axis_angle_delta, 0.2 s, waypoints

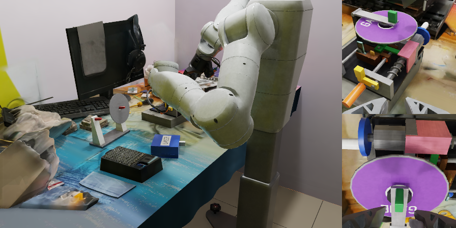R 376 -82 162, 53 -2 -85, 3 100 0, 26. L 312 87 146, 38 -76 -53, -90 -44 0, 13. Camera -335 999 522, 55 -75 -36, -81 -59 -1

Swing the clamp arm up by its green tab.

right position: -0.1 0.0 -0.1; rotation: 0.18 0.88 -0.44 0.2; gripper: 2.6
left rotation: 0.24 0.76 -0.60 0.1; gripper: 1.3
